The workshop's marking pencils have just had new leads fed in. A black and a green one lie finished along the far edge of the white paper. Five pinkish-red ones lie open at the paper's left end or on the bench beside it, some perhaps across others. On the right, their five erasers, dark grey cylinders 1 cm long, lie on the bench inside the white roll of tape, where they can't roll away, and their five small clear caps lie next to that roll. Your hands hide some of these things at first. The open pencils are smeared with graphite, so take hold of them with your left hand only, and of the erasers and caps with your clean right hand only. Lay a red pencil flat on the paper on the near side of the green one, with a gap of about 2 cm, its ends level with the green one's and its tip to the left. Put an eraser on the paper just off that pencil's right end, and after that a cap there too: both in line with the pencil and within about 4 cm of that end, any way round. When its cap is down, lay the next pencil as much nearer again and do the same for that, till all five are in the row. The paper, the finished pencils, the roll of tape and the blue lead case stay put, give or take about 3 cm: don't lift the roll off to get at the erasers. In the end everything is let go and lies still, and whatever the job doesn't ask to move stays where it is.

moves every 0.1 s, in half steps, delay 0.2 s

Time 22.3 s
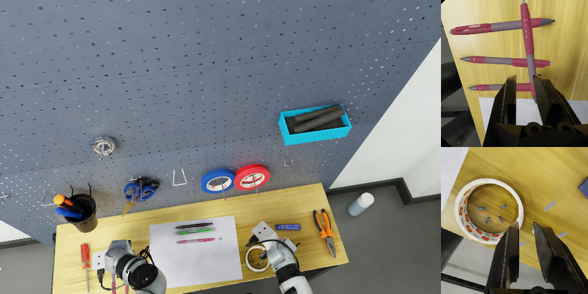C561 R541774306492598520577494563015e548712260 L428774294491599494485505599019e459703273

R526500495496516500500 L501490522506492504500
R522500497498512500500 L499488522506494504500
R522500495498516500500 L499488520506492504500
R522500495496520500500 L499490520506488504500
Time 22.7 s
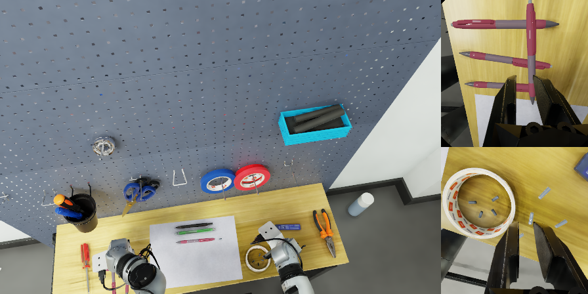C561 R545775305493598518583496556015e548711260 L428774294491599493477505597019e459703273

R520502493496518500500 L499490522506492504500
R514502493496510500500 L501490522506498502500
R508500496 L501490522506502502500
R506502496 L499488522506504502500
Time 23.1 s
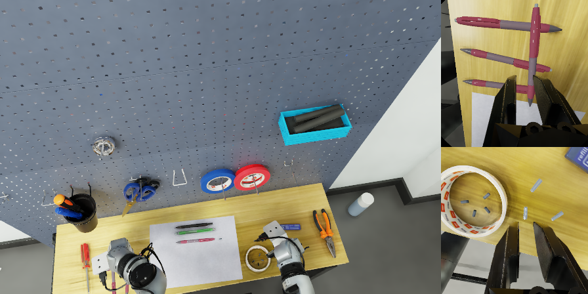C561 R548775305495598517588496548015e548711260 L428774294490599492469505595019e459703273

R506500498 L499488522506504502500
R504500498 L499488522506504502500
R504500498 L499490518504504502500
L499494512
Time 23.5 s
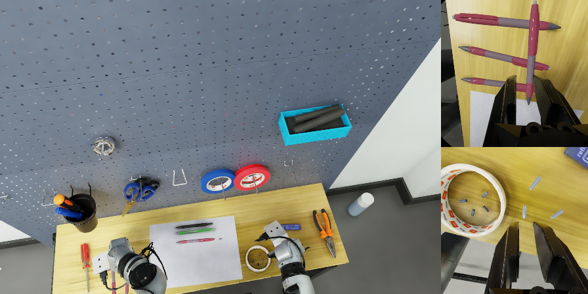C561 R548775305495599516588497548015e548711261 L428774295490599493469504595019e460702273

L500496506
hold
hold
hold
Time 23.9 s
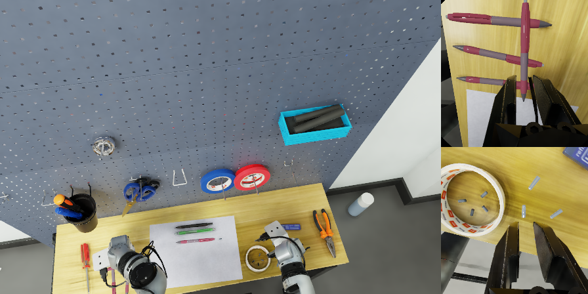C561 R548775305495599516588496547015e547711261 L428773297489599494470502595019e460702273

hold
R498518502
R496536506
R498540506
R502534504
R504524502
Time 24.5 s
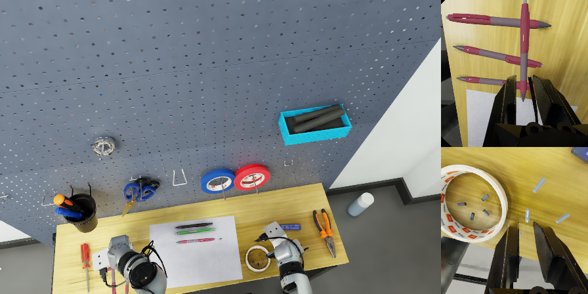C561 R547779305493598516588498547015e545711262 L428773297489599494470502595019e460702273

R502518500
R502510500
R500506500
R498504500
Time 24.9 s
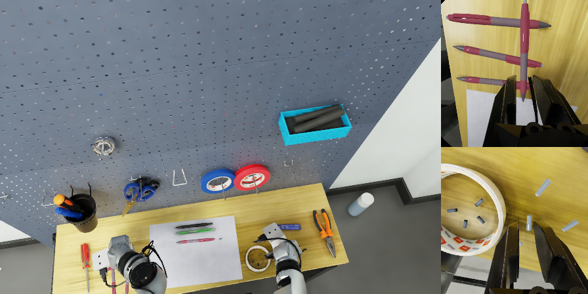C561 R547783305494598516589498546015e542711265 L428773297489599494470502595019e460702273

R498504500
R496504498500498498489
R496504498500498498489
R496504496
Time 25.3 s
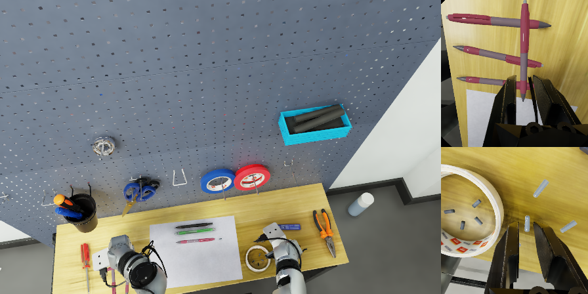C561 R547783306494598517588498547009e541711265 L428773297489599494470502595019e460702273

R500504494
R500492494
R502482494
R502464494
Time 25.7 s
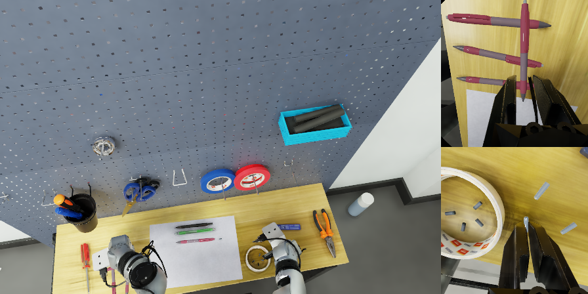C561 R547783306495598518588496547004e543711264 L428773297489599494470502595019e460702273

R500450500
R490450503504490502500
R480456509506480502500
R465472514508470500500
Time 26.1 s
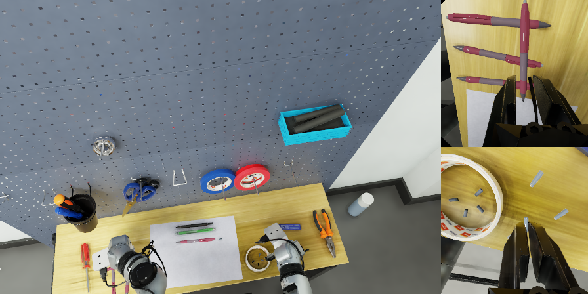C561 R549778304496599516588496548004e546712261 L428773297489599494470502595019e460702273

R453486518508464498500
R445494519510460497500
R441494523512458495500
R439494527514456495500
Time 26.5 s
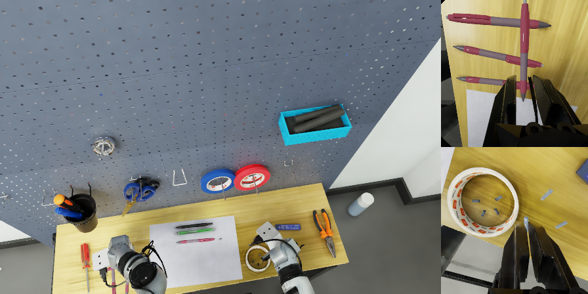C561 R541774305493598518576494564004e548711260 L428773297489599494470502595019e460702273

R439494527514456495500
R441496527514458495500
R441496525514458495500
R441498525514458495500
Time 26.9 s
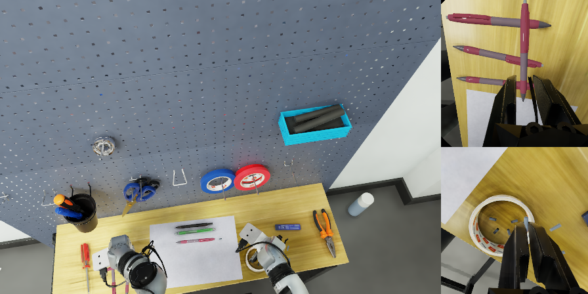C561 R532775308491597522560487579004e545712261 L428773297489599494470502595019e460702273

R443498525512458495500
R443500525512458493500
R443502523514460493500
R447504521514462493500
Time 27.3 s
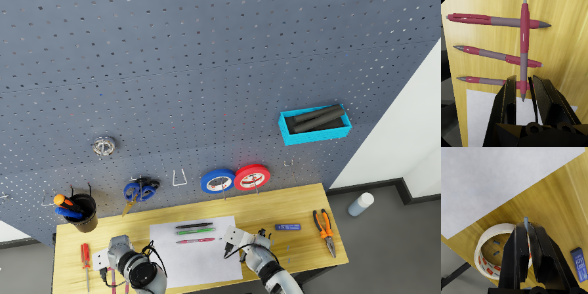C561 R521775312487596526537480591004e541712263 L428773297489599494470502595019e460702273

R455502522514466493500
R463500520510474495500
R469500516510478497500
R475498517508480496500
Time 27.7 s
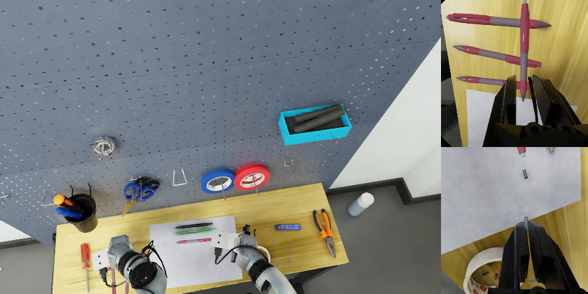C561 R511777314485594529513473595004e536712266 L428773297489599494470502595019e460702273

R479498515508482496500
R479496515508484496500
R481496513508486498500
R485494511506490498500
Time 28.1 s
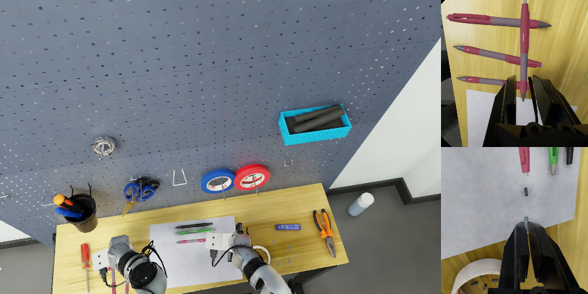C561 R508778315484594530503470595004e533712267 L428773297489599494470502595019e460702273

R485494511506488498500
R481494513508482498500
R485494511508486498500
R490494509506492500500
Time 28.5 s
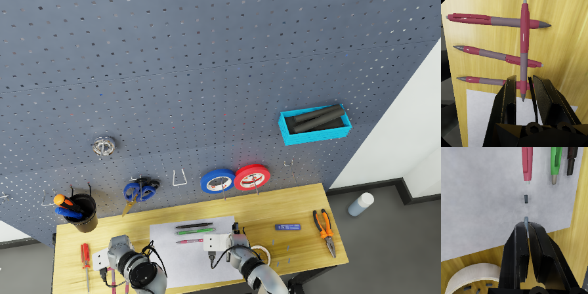C561 R506778316484593532496467594004e531712268 L428773297489599494470502595019e460702273

R494492508
R494492508
R494492508
R496494506
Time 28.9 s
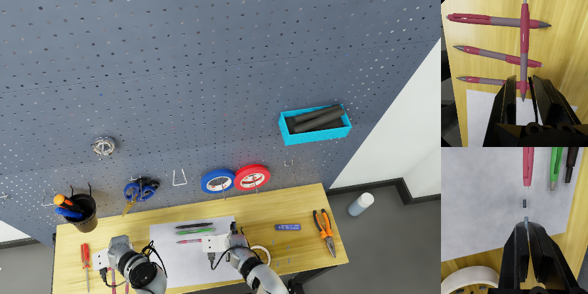C561 R505778317483593533491466593004e531712268 L428773297489599494470502595019e460702273

R496494506
R496494506
R498496504
hold
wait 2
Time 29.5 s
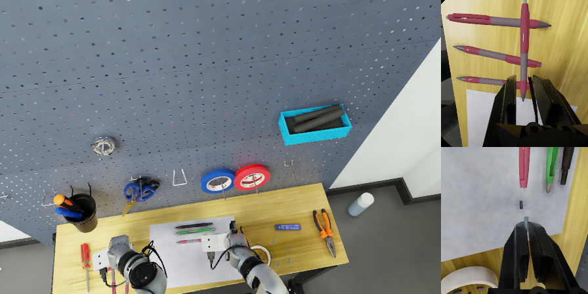C561 R505778317482593533491465593004e530711268 L428773297489599494470502595019e459702273

hold
R500508500 L498514500
R498516500 L496528500
R500520500 L496534500
R502520500 L496530502
R504514500 L498522504
R504510498 L500518502
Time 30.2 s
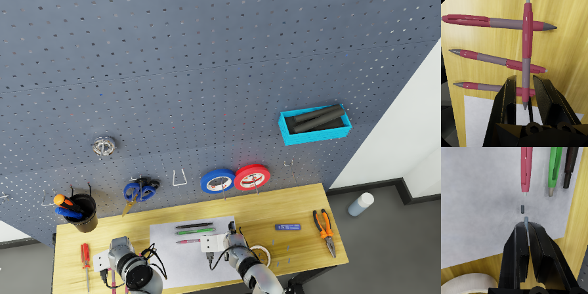C561 R504780318482592534491464593004e528712268 L428777296489599493470503595019e457705272

R504506498 L500512500
L500508498
R500502500498500500510 L498504498
R498502500498500500510 L498504498
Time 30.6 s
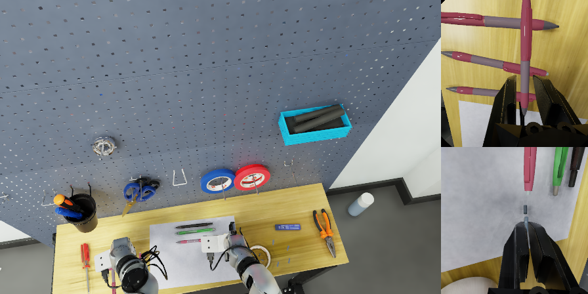C561 R505781318482592534491464593004e526712268 L428780297489599494471503596019e454706270

R500502498498500500506 L498504498
R502502496 L498504496
hold
R502504496
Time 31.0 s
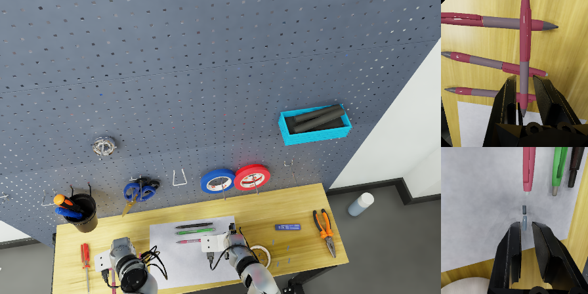C561 R504781318482592534490464593013e525711268 L427780297489599494471502596019e454706270

R502504496 L502502498502500500481
R502504498 L502500500502500500481
R500492496 L500500500500498500493
R502482496 L502500500500500500493
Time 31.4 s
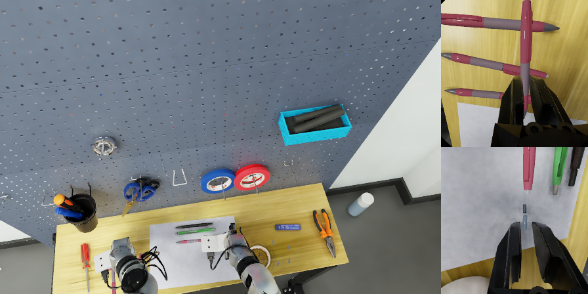C561 R505781318482593533491465593013e527711268 L427780296489599495470502595008e454707270

R502466492498504500500 L502490500500500500493
R503458488496508498500 L502478500
R515460485492514498500 L500464502
R521466483488516499500 L498456500
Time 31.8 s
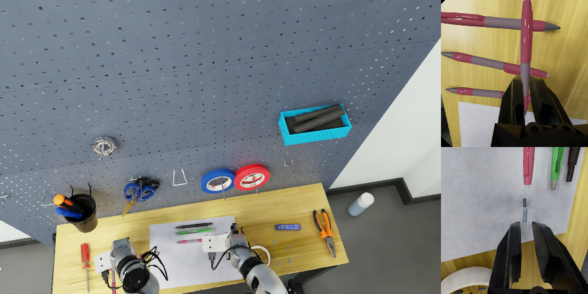C561 R507777316484593532493467594013e532711268 L428779297489599495470501595008e456705271

R529478481488518499500 L500458496498510502493
R533486480488520499500 L502464494496520502493
R533492480488520497500 L506478498496534502493
R535494482488522497500 L510486505498544502493
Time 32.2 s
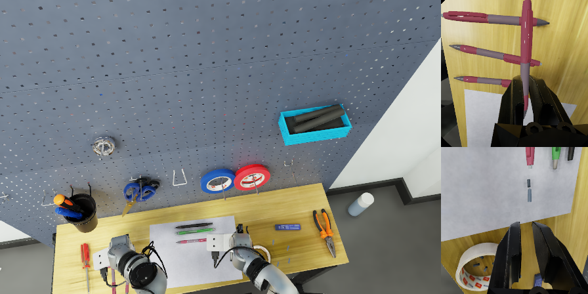C561 R511774313489596527499473596013e537711267 L429773297490599495473502596009e460702273

R537496482488522495500 L518492509498548504493
R539496482488522495500 L520496507498548504492
R539498482490522495500 L518496507498548504493
R541500482490522495500 L518496507498548504492
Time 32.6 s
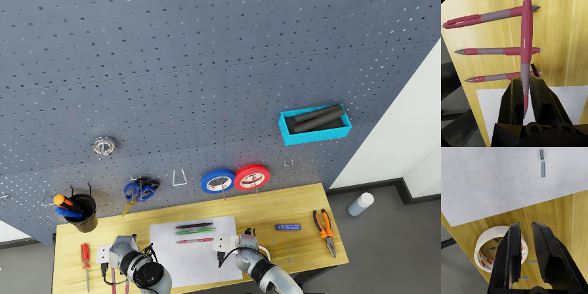C561 R518773309495598520510480598013e540710266 L432771297489599496497503600009e463702273

R539500482490522495500 L520496507498548506492
R539500484490522495500 L520496507498548506492
R541502482490522493500 L518494507500548506492
R543502482490522493500 L518494507500548504492
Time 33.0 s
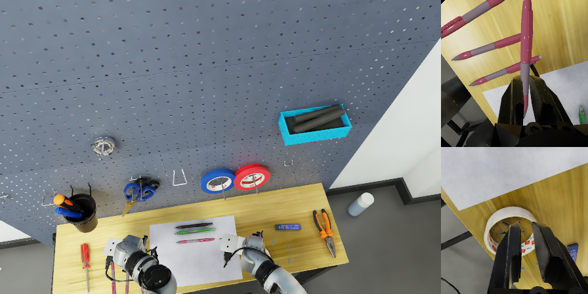C561 R525774305501599514521486597013e542710265 L437771298488599498525504597009e465704272

R541504482490522492500 L518494509500548504492
R539504484492524492500 L518494509500548506492
R531504488494520494500 L522496509500550506492
R522502491494518496500 L524496509500550506492
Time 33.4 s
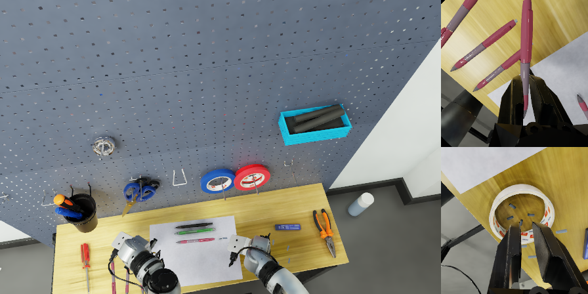C561 R531775302507600507532491594013e543710264 L441772299488599502551505586009e467706270

R512500497496512498500 L521494511500550506492
R508500500498506498500 L521494511500548506492
R500496506 L521496511500548506492
R500496508 L523496511500548506492
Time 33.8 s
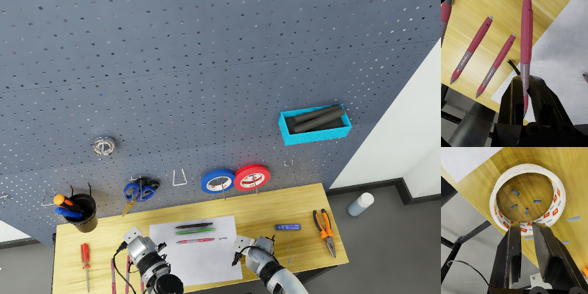C561 R535776299510599502539494592013e543710264 L445772300487599505574506567009e469709267

R500496506 L523496511500550506492
R500498506 L523496511502550506492
R500498504 L523496511502550506492
R502498504 L523494511502548506492
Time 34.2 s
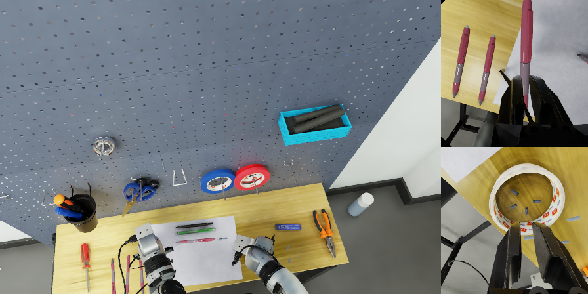C561 R535776299510599502539494592013e543710265 L449773301488599508590507544009e469711265

R502498504 L525494513502548506492
R502498504 L521496511504548506492
L521496511504548506492
L523496513504548506492
